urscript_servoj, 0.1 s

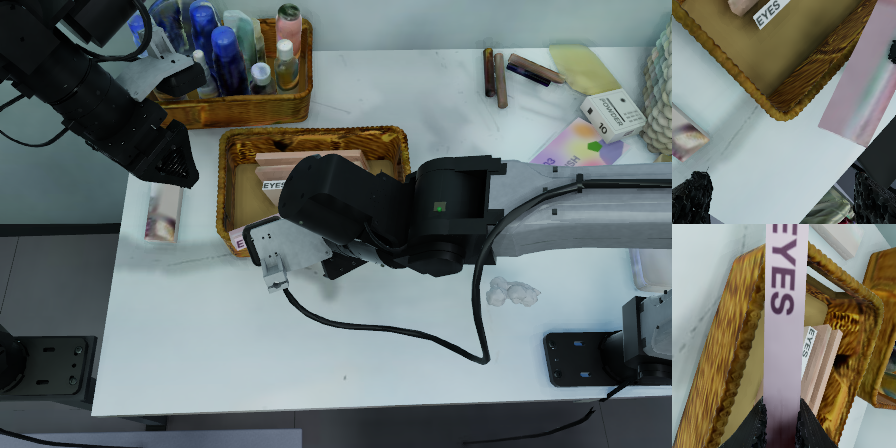R joints 78 98 74 -31 20 -46, 146 18 143, 45 45 -77, 74 30 60, 14. L joints -40 84 80 -73 23 -4, 183 165 199, -9 -42 -90, -60 -70 39, 71. Camera -120 5 716, 41 -4 -91, -2 -100 3
servoj([1.3684, 1.7130, 1.2902, -0.5366, 0.3550, -0.7965]) # right
rq_move(217) # right
servoj([-0.6903, 1.4637, 1.3930, -1.2761, 0.3954, -0.0743]) # left
rq_move(62) # left

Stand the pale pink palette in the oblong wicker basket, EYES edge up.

servoj([1.2014, 1.7691, 1.5487, -0.9802, 0.0383, -0.6518]) # right
rq_move(234) # right
servoj([-0.7265, 1.3890, 1.1653, -1.0603, 0.0723, -0.4662]) # left
rq_move(61) # left
